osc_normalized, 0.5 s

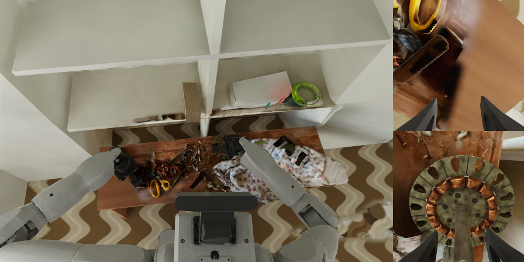R 563 -126 83, 35 12 -93, 92 16 36, 51. L 398 356 131, -3 -2 -100, -68 73 1, 45. Camera 37 50 1335, 44 -1 -90, 0 -100 1

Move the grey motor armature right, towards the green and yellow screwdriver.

[0.031, 0.009, -0.073, 0.000, 0.000, 0.000, -0.07, 0.000, 0.000, 0.000, 0.000, 0.000, 0.000, -0.03]
